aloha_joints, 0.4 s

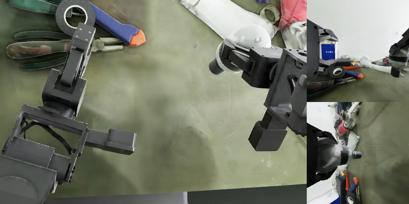R joints -58 -64 80 -142 68 -6 79, 374 -147 159, 65 1 -76, 2 100 3, 72. L joints -10 68 -72 -144 -48 57 17, 368 151 170, 95 -32 -8, -8 0 -100, 64. Camera 151 181 721, 20 -24 -95, -4 -97 24
[-0.178, 1.182, -1.257, -2.514, -0.845, 1.003, 0.295, 0.60, -1.015, -1.110, 1.397, -2.484, 1.194, -0.103, 1.385, 0.67]

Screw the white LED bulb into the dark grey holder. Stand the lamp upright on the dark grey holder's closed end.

[-0.178, 1.182, -1.257, -2.514, -0.845, 1.003, 0.295, 0.60, -0.966, -1.106, 1.453, -2.449, 1.310, -0.109, 1.358, 0.29]
